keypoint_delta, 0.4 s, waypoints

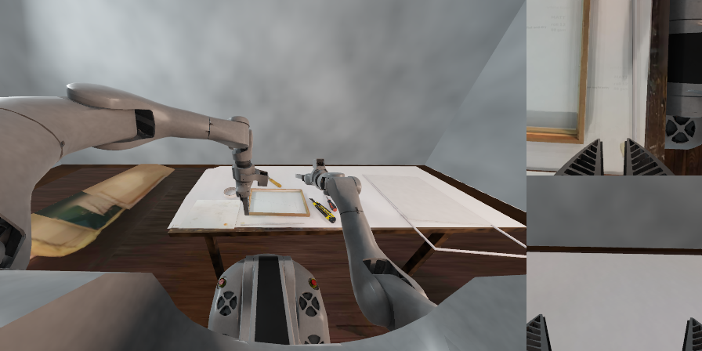R 259 437 752, 0 43 90, 100 0 0, 119. L -74 483 506, 0 100 1, 4 1 -100, 19. Base. Camera 547, 0 50 86, 100 0 0

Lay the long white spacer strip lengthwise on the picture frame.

R500500500 L501529478500500501499501492
